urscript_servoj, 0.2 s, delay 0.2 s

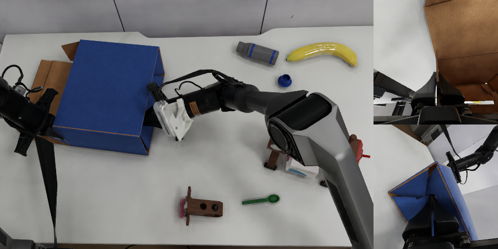R joints 32 144 -92 -84 -59 -18, 333 137 76, -14 94 -32, 46 34 82, 0. L joints 18 111 -64 -21 60 -42, 303 334 68, -11 -35 -93, 96 -28 -1, 2. Camera -11 -21 851, 40 5 -92, 1 -100 -5
servoj([0.5510, 2.5216, -1.5990, -1.4746, -1.0311, -0.3111]) # right
rq_move(255) # right
servoj([0.3218, 1.9449, -1.1192, -0.3715, 1.0403, -0.7342]) # left
rq_move(249) # left

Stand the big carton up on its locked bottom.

servoj([0.5031, 2.4612, -1.5150, -1.4789, -1.0746, -0.3420]) # right
servoj([0.3162, 1.9467, -1.1082, -0.3840, 1.0315, -0.7344]) # left
rq_move(255) # left
